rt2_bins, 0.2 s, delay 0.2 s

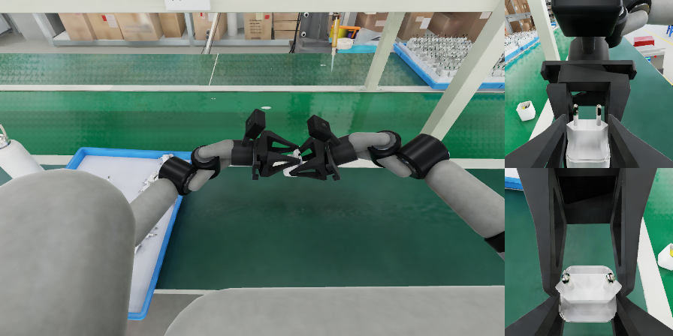R 465 -37 125, 8 86 -50, 99 -2 13, 35. L 460 -31 166, 0 -100 -6, -99 1 -14, 34. Base. Camera 64 59 539, 69 0 -72, -1 -100 -1

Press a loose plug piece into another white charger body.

0 127 124 126 128 129 128 255 127 130 127 129 129 128 89 128 128 128
